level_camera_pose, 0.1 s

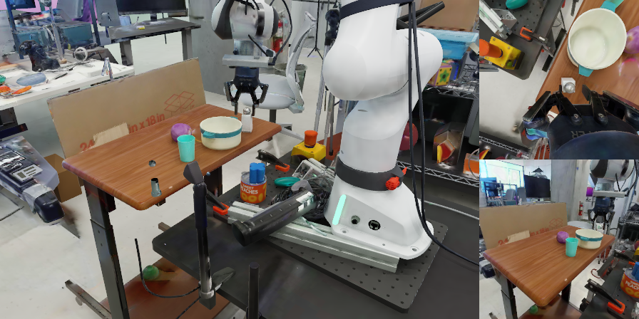R 19 450 1159, -5 98 -21, -98 -1 18, 52. Camera 509, 0 47 88, 100 0 0
R505612540495598479402499518052

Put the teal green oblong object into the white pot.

R507602534502597478400502500036
